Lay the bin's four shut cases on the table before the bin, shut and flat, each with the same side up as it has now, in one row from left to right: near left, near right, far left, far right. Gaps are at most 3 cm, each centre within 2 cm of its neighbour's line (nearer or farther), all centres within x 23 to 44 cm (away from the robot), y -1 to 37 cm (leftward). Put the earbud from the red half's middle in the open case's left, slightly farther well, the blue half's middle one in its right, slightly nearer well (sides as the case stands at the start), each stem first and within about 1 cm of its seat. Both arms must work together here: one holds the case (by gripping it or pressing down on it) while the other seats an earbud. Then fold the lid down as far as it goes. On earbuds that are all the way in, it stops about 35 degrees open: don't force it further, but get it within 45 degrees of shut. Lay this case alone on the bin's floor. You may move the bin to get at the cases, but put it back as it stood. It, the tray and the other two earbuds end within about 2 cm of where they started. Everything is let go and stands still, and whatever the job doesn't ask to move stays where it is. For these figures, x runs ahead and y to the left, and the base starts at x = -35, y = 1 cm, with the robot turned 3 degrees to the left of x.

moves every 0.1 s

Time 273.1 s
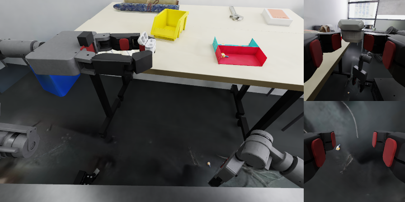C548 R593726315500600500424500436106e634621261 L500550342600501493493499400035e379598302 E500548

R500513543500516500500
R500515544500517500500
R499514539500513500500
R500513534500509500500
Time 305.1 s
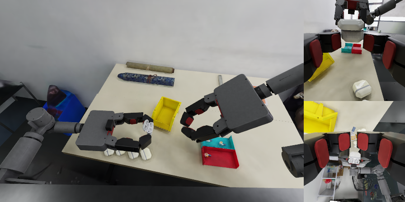C548 R528634332434575501500501400003e623602292 L493635329600500493493500400035e380627268 E500548

R529523497498502475498
R522527496499502476498
R516532495499502476498
R510535494499502475498e454489516
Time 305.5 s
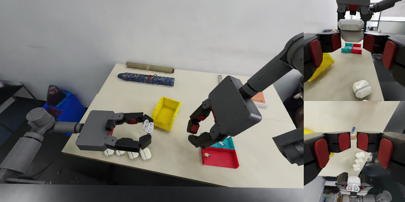C548 R537646329465594500497499400003e613592301 L493635329600500493493500400035e380627268 E500548

R507536494500502475498e446494511
R506535493500502478498
R506535494500502479498
R503530496500501486498
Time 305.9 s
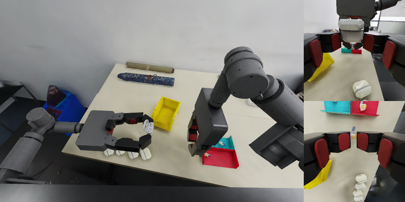C548 R539661327496600500494500400003e595590304 L493635329600500494494500400035e380627268 E500548

R500525498500500494498
R501522499
R501521500e497515492
R500515500e496513492
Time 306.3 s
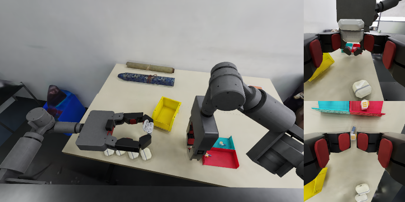C548 R540670326500600500494500400003e593594302 L493635329600500494494500400035e380627268 E500548

R499510499
R499506499
R500504500
R500501501500500500540
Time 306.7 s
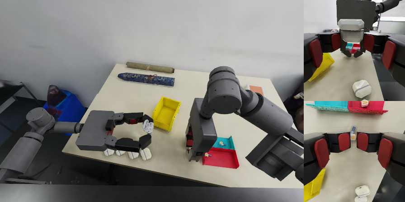C548 R539673326499600500494500400012e593596300 L493635329600500494494500400035e380627268 E500548

R500499500500500500540
R500497500500500500540
R500500500500500500540 B500500500
R500500500500500500540
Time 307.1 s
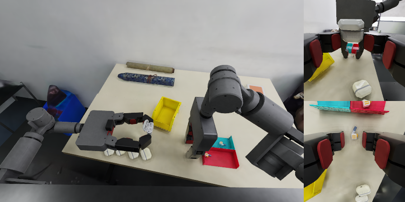C548 R539672327499600501494501400068e593596301 L493635329600500494494500400035e380627268 E500548

R500499500500500500538
R500498500500500500528
R501508496499501499507
R501506498
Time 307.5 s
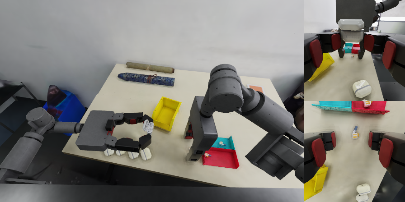C548 R539670328499600501494501400104e593596301 L493635329600500494494500400035e380627268 E500548

R500505498
R502513495e502506497
R500503499
R502513496e501505498
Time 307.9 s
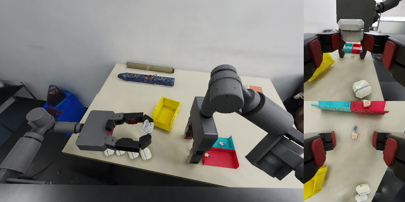C548 R539671328499600501495501400106e593596301 L493635329600500494494500400035e380627268 E500548

R500503500
R502512496
R500503499
R503512496
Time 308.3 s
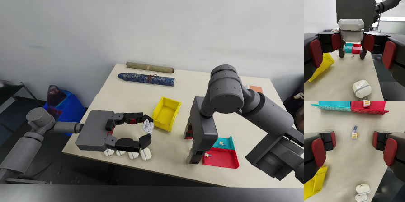C548 R539671328498600501495501400106e592596300 L493635329600500494494500400034e380627268 E500548

R501503500
R503512496
R500503500
R503512496
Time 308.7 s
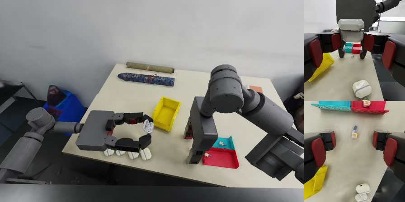C548 R539670328498600502495501400106e592596300 L493635329600500494494500400034e380627268 E500548

R502511493
R504513496498502498500
R501503500
R504514496498502498500
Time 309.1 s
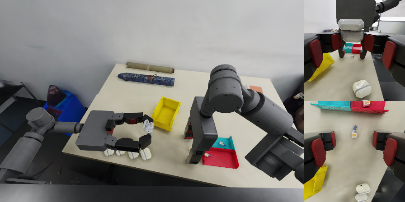C548 R539671328498600501494501400106e592596300 L493635329600500494494500400034e380627268 E500548

R499504500
R504512497
R501503500
R504512496
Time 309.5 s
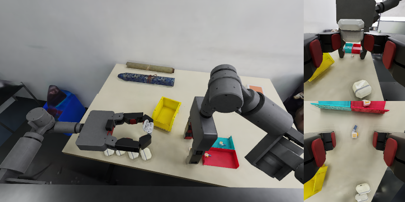C548 R538670328498600501495501400106e592596300 L493635329600500494494500400034e380627268 E500548

R503511493
R505513496
R502503500
R505513496498502498500
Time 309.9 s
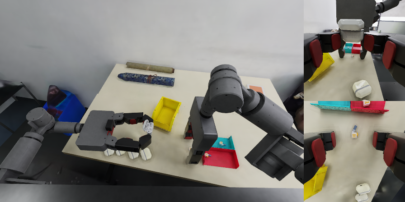C548 R538670328498600501494501400106e592596300 L493635329600500494494500400034e380627268 E500548

R501503500
R505514496
R500503500
R505512496
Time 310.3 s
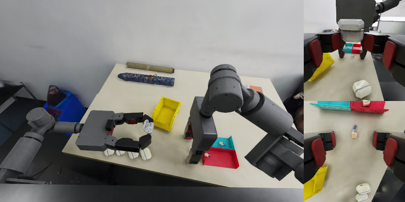C548 R538671328498600501494501400106e592596300 L493635329600500494494500400034e380627268 E500548

R502503500
R505511496
R501503499
R505511496
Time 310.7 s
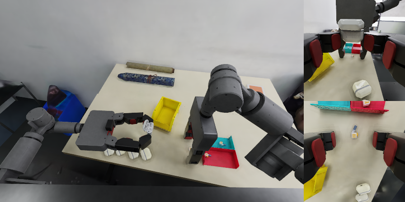C548 R539671328498600501494501400106e592596300 L493635329600500494494500400034e380627268 E500548

R501503500
R504511496
R501503500
R504511496
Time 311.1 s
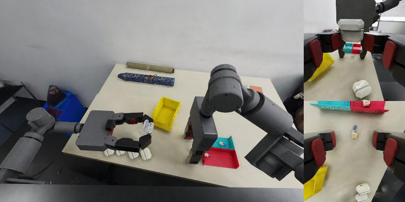C548 R539671328498600501494501400106e592596300 L493635329600500494494500400034e380627268 E500548

R501503500
R504511496
R501503498
R504511496
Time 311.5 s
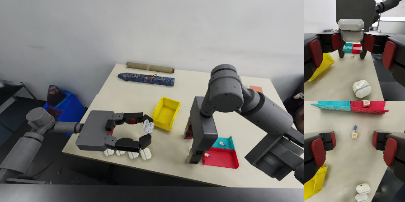C548 R539671328498600501494501400106e592597300 L493635329600500494494500400034e380627268 E500548

R503511494
R504513495
R501503499
R504513495
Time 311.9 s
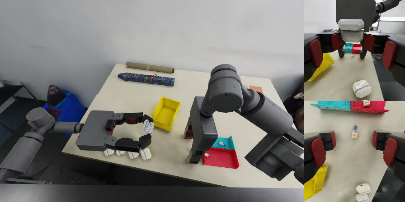C548 R539671328498600501494501400106e592597300 L493635329600500494494500400034e380627268 E500548

R501503499
R504511496
R501503500
R504511496
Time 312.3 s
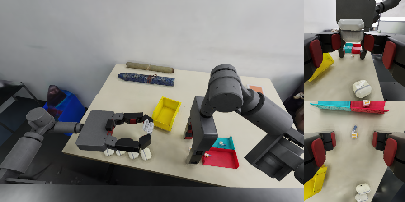C548 R539671328498600501494501400106e592597300 L493635329600500494494500400034e380627268 E500548

R501503500
R504511496
R501503498
R504511496
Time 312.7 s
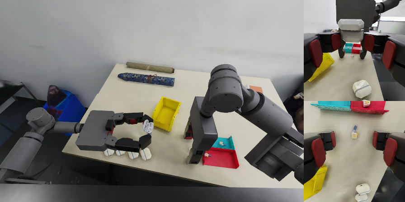C548 R539671328498600501494501400106e592597300 L493635329600500494494500400034e380627268 E500548

R501503500e503498502
R504511496
R502509496
R504513495
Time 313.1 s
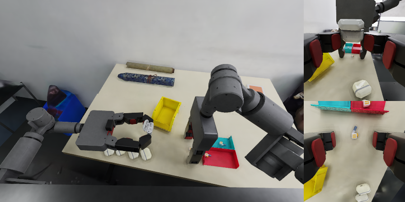C548 R539671328498600501494501400106e592597300 L493635329600500494494500400034e380627268 E500548

R502504500
R503513495
R501503499
R503513495
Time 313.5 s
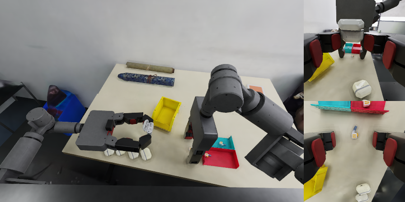C548 R539670328498600501494501400106e592597300 L493635329600500494494500400034e380627268 E500548

R501503499
R503513496
R501503500
R503511497
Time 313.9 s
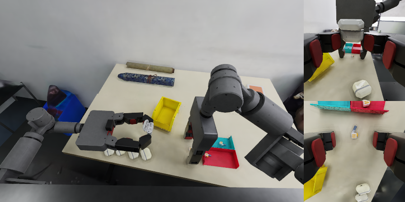C548 R539671327498600501494501400106e592597300 L493635329600500494494500400034e380627268 E500548

R500503499
R503511496
R501503499
R504511496
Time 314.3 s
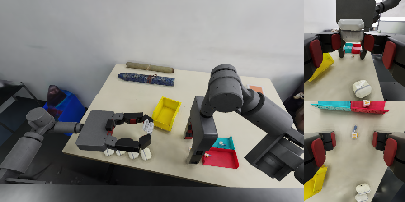C548 R539671328498600501494501400106e592597300 L493635329600500494494500400034e380627268 E500548

R501503500
R503511496
R501503500e503498501
R503511496
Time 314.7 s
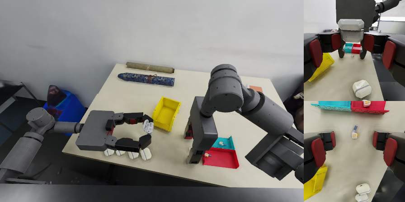C548 R539671328498600501494501400106e592596300 L493635329600500494494500400034e380627268 E500548

R502509496
R504513495
R502504499
R503513495
